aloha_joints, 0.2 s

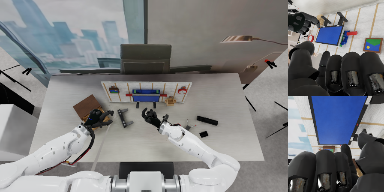R joints -73 -49 30 -95 -146 16 -10, 462 -27 157, 89 9 -44, -13 -88 -45, 22, tips -17 -132 192, -8 -160 191, -19 -118 105, -9 -115 98, 5 -116 88. L joints -76 -12 121 -123 5 -10 42, 368 192 278, 3 -85 -52, 99 -5 15, 23, tips -18 140 199, -12 165 191, -13 122 113, 1 121 103, 13 122 91. Camera 22 -5 1233, 45 1 -89, -2 -100 -2
[-1.323, -0.209, 2.120, -2.143, 0.090, -0.181, 0.731, 0.25, -0.018, 0.140, 0.199, -0.012, 0.165, 0.191, -0.013, 0.122, 0.113, 0.001, 0.121, 0.103, 0.013, 0.122, 0.091, -1.266, -0.855, 0.527, -1.666, -2.552, 0.280, -0.178, 0.23, -0.017, -0.132, 0.192, -0.008, -0.160, 0.191, -0.019, -0.118, 0.105, -0.009, -0.115, 0.098, 0.005, -0.116, 0.088]

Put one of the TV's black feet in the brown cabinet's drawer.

[-1.323, -0.209, 2.120, -2.143, 0.090, -0.181, 0.731, 0.27, -0.017, 0.140, 0.199, -0.012, 0.165, 0.191, -0.013, 0.122, 0.113, 0.001, 0.121, 0.103, 0.013, 0.122, 0.090, -1.193, -0.944, 0.483, -1.613, -2.636, 0.169, -0.169, 0.26, -0.017, -0.133, 0.191, -0.007, -0.159, 0.190, -0.019, -0.118, 0.105, -0.009, -0.115, 0.098, 0.005, -0.116, 0.088]
